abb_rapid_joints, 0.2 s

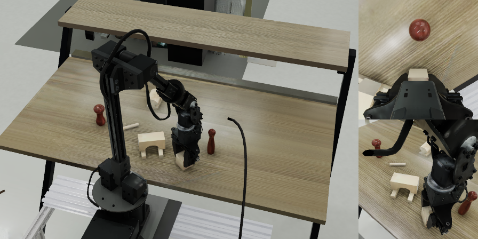R joints -21 -3 52 1 41 16, 185 -74 28, -2 0 -100, -63 -78 1, 29. Camera -591 -293 839, 73 22 -65, 28 -96 0
MoveAbsJ [-20.8,-2.9,51.8,0.7,41.1,16.2], vmax, fine, tool0;
g_MoveTo 29.3;

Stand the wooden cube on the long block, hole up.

MoveAbsJ [-19.3,-10.1,48.8,-0.5,48.5,12.2], vmax, fine, tool0;
g_MoveTo 15.2;
